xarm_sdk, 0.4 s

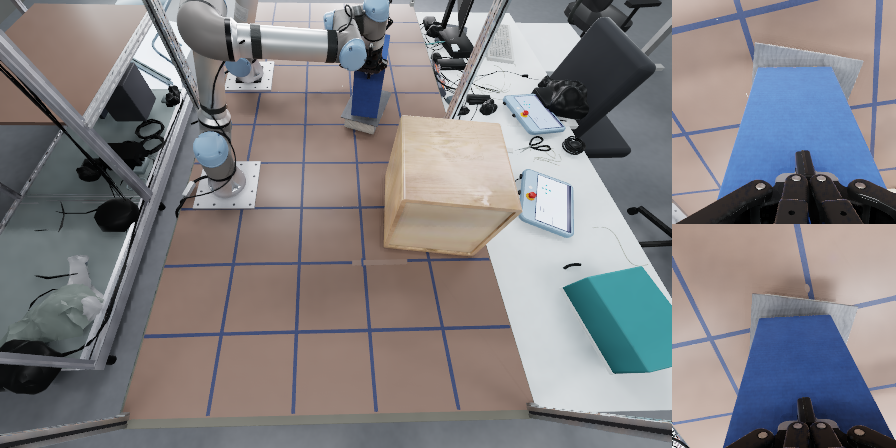R 590 -65 300, 7 36 -93, -98 21 0, 0. L 636 170 303, -7 -36 -93, 98 -20 0, 1. Camera 421 -1124 993, 3 49 -87, 100 -3 2
right.set_servo_cartesian([590.3, -65.2, 300.1, 179.7, 21.4, -102.1])
right.set_gripper_position(0)
left.set_servo_cartesian([636.4, 170.4, 303.5, 180.0, 21.7, 78.3])
left.set_gripper_position(7)

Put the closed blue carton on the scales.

right.set_servo_cartesian([590.7, -61.9, 294.5, 179.9, 22.1, -101.8])
left.set_servo_cartesian([635.9, 165.4, 296.5, 179.9, 22.2, 78.1])
left.set_gripper_position(2)
